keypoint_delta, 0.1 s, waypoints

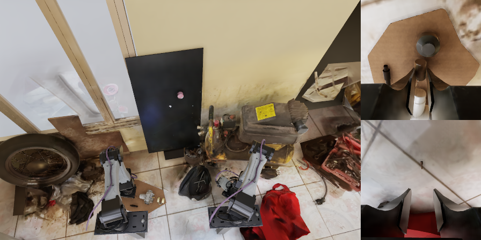R 288 1364 321, -15 98 10, 58 1 82, 39. L -341 1420 359, -30 95 0, 5 2 100, 18. Camera 1443, -2 84 54, 100 2 0

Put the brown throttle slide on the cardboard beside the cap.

R500500500502500502497500494 L498498506501500512499500488
